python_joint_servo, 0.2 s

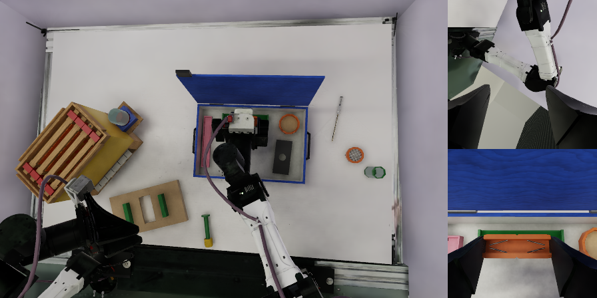R joints 30 100 58 14 26 15, 447 -135 106, 90 0 -43, -1 -100 -2, 79. L joints -28 59 67 -44 38 -89, 180 64 330, 29 -83 -47, 51 -28 81, 68. Camera 327 -194 896, 5 13 -99, 4 -99 -13
right.servo_j([0.528, 1.745, 1.009, 0.241, 0.453, 0.254])
right.gripper.move(0.079)
left.servo_j([-0.482, 1.025, 1.162, -0.760, 0.667, -1.554])
left.gripper.move(0.068)

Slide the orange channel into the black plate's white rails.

right.servo_j([0.528, 1.745, 1.009, 0.241, 0.454, 0.254])
right.gripper.move(0.038)
left.gripper.move(0.067)
